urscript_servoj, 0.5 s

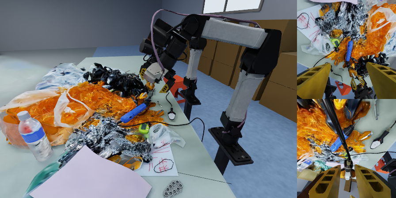R joints 16 87 81 -62 -15 113, 315 -94 205, 27 34 -90, -96 11 -25, 30. L joints -14 87 98 -71 4 -74, 339 131 285, 46 -19 -87, 74 -46 49, 82. Camera 421 641 503, -11 -87 -49, -99 13 -1
servoj([0.2814, 1.5146, 1.4085, -1.0902, -0.2557, 1.9681]) # right
rq_move(173) # right
servoj([-0.2521, 1.5223, 1.7088, -1.2455, 0.0778, -1.2992]) # left
rq_move(34) # left

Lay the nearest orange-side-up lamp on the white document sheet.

servoj([0.4061, 1.6327, 1.5742, -0.9674, -0.1853, 1.9282]) # right
rq_move(203) # right
servoj([-0.3385, 1.5630, 1.7313, -1.1876, 0.0627, -1.6472]) # left
rq_move(52) # left
